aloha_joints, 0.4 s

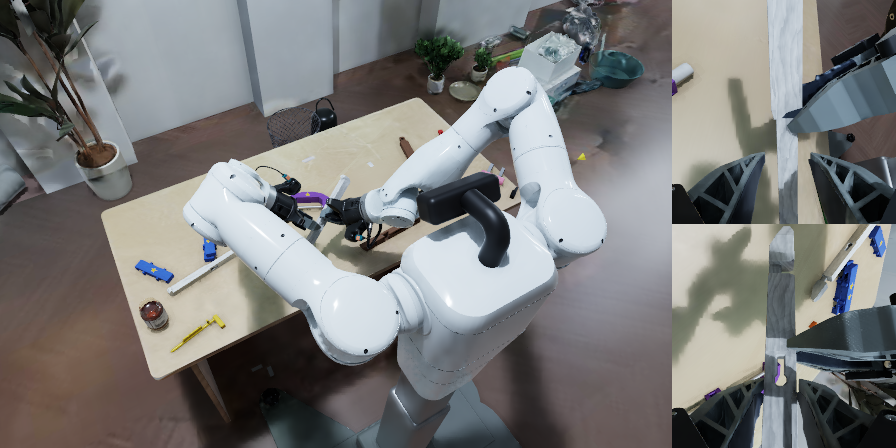R joints 18 -68 -47 -118 8 39 1, 436 45 150, 61 46 -65, 23 68 70, 22. L joints 163 65 -116 -69 -99 0 -63, 435 83 134, -22 -68 -70, -91 -11 39, 30. Camera -277 364 1099, 56 -27 -78, -43 -90 0
[2.842, 1.135, -2.016, -1.206, -1.724, -0.003, -1.097, 0.39, 0.322, -1.179, -0.819, -2.055, 0.146, 0.680, 0.023, 0.28]

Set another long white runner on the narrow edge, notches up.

[2.847, 1.144, -2.013, -1.210, -1.727, -0.005, -1.085, 0.33, 0.322, -1.179, -0.819, -2.055, 0.146, 0.680, 0.023, 0.00]
